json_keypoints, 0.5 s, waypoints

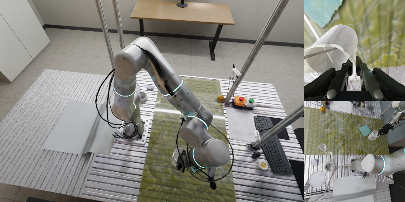R 341 -248 150, -25 16 -96, -24 -97 -9, 6. Camera 233 -563 1150, -10 60 -79, 99 15 0
{"arm": {"points": [371.6, -266.5, 265.0, 344.7, -235.2, 151.6, 338.3, -260.5, 149.1]}}

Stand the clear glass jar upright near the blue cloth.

{"arm": {"points": [370.1, -322.8, 219.7, 345.7, -291.9, 106.0, 339.0, -310.7, 104.0]}}
